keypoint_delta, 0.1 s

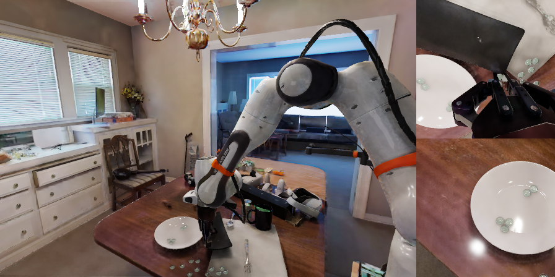R -4 562 694, 1 100 -5, 43 -5 -90, 17. Camera 621, 0 20 98, 100 0 0

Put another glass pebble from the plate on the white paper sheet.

R574495450504500490494502524
